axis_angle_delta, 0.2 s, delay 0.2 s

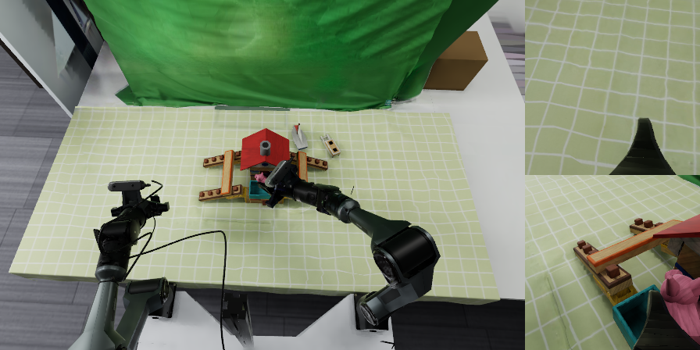R 327 14 139, 42 75 -50, 87 -49 0, 28. L 238 338 159, 66 10 -74, 16 -99 1, 44. Camera -83 -6 977, 45 3 -89, 5 -100 0

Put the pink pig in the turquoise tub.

right position: 0.0 0.1 -1.9; rotation: -0.06 -0.84 0.54 0.1; gripper: 0.0
left position: 0.0 0.0 0.0; rotation: -0.93 0.34 0.16 0.1; gripper: 4.5
